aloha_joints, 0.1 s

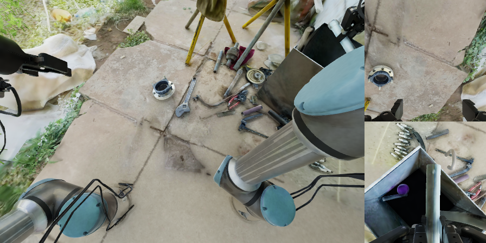R joints 50 -77 61 -74 -92 -35, 516 -577 413, -3 -2 -100, 9 100 -2, 22. L joints 72 -125 112 -102 -83 -15, 375 359 407, 45 -1 -89, 2 100 0, 88. Camera 64 11 736, 41 -4 -91, -4 -100 2
[1.258, -2.189, 1.948, -1.787, -1.445, -0.257, 1.00, 0.872, -1.342, 1.073, -1.291, -1.605, -0.611, 0.25]

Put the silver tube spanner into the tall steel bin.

[1.258, -2.189, 1.948, -1.787, -1.445, -0.257, 1.00, 0.863, -1.345, 1.150, -1.366, -1.604, -0.607, 0.00]
